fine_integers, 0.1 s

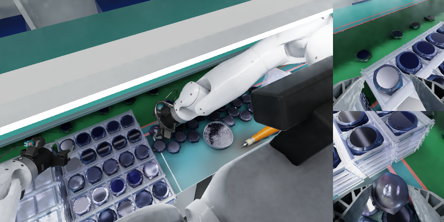R 381 31 58, 30 47 -83, 84 -55 0, 54. L 445 354 102, 61 -45 -65, -61 -79 -2, 69. Camera 21 171 727, 51 -27 -82, -46 -89 0
38053,3083,5780,-24281,-13106,-7436,5357,44521,35410,10246,25047,-8646,11625,6870

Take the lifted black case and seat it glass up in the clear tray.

38369,3398,6287,-24221,-13065,-7616,1337,44521,35411,10246,25026,-8648,11644,6860
